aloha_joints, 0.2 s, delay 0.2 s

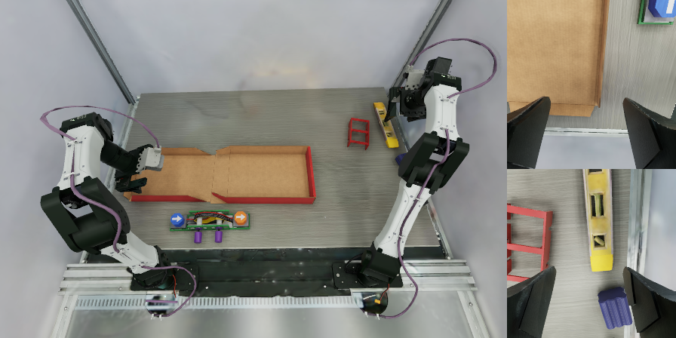R joints -22 136 136 -59 -9 -17, 516 -496 125, 51 -5 -86, -6 -100 2, 72. L joints 22 94 83 -86 22 114, 272 379 140, 3 -40 -92, -100 -2 -2, 80. Camera -112 24 853, 50 1 -87, -1 -100 -2
[0.381, 1.645, 1.450, -1.501, 0.391, 1.985, 0.86, -0.388, 2.382, 2.369, -1.036, -0.149, -0.294, 0.77]

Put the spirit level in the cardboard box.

[0.379, 1.672, 1.456, -1.518, 0.393, 1.983, 0.86, -0.413, 2.500, 2.490, -1.090, -0.206, -0.375, 0.77]
